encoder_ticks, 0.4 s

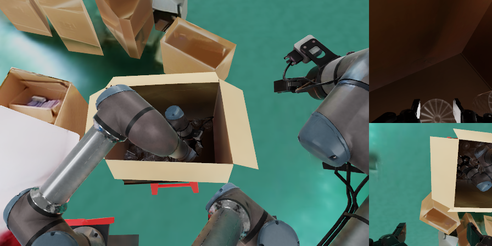R joints 46 -128 111 -94 -71 -41, 367 -350 775, 47 0 -89, -1 100 0, 87. L joints 45 -18 93 -168 -121 -106, 436 -143 60, -32 -39 -86, -86 51 8, 51. Camera 38 -48 1312, 41 -2 -91, -5 -100 0
2569,597,3315,981,1239,1583,87,2559,1842,3103,131,674,840,51

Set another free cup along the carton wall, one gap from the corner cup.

2569,597,3315,981,1239,1583,87,2530,1877,3024,92,700,688,11
